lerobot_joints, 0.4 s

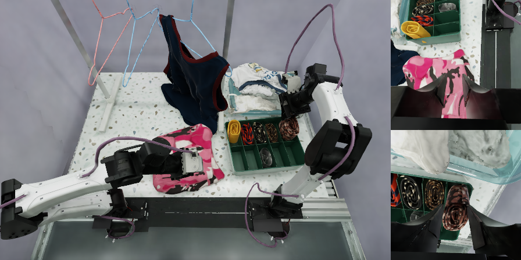R joints -15 101 88 -58 -9 -30, 362 -387 143, 33 7 -94, 29 -96 3, 47. L joints -66 55 43 -19 12 19, 111 13 202, 17 -85 -50, -98 -9 -17, 30. Camera -107 12 854, 48 0 -87, 0 -100 0
{"right_j1.pos": -14.6, "right_j2.pos": 101.3, "right_j3.pos": 87.5, "right_j4.pos": -58.2, "right_j5.pos": -9.1, "right_j6.pos": -30.0, "right_grip.pos": 54, "left_j1.pos": -65.5, "left_j2.pos": 54.6, "left_j3.pos": 43.3, "left_j4.pos": -19.3, "left_j5.pos": 11.6, "left_j6.pos": 18.8, "left_grip.pos": 35}

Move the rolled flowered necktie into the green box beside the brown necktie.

{"right_j1.pos": -14.1, "right_j2.pos": 102.5, "right_j3.pos": 87.9, "right_j4.pos": -58.4, "right_j5.pos": -8.1, "right_j6.pos": -29.8, "right_grip.pos": 4, "left_j1.pos": -65.5, "left_j2.pos": 54.6, "left_j3.pos": 43.3, "left_j4.pos": -19.3, "left_j5.pos": 11.6, "left_j6.pos": 18.8, "left_grip.pos": 34}
